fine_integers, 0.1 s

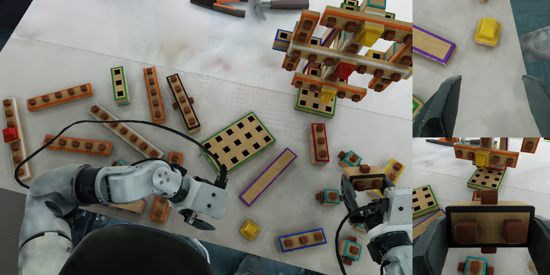R 295 -279 143, 90 29 -31, 30 -95 0, 63. L 184 -32 61, -9 -67 -73, -99 16 -2, 56. Camera 90 -33 687, 37 9 -92, 24 -97 0
29457,-27933,14286,-23812,-3651,-17180,6324,18411,-3164,6147,16129,-19181,6588,5555

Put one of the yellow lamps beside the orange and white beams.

29466,-27932,14302,-23804,-3632,-17183,2257,18319,-4431,5893,15681,-19694,6030,5594
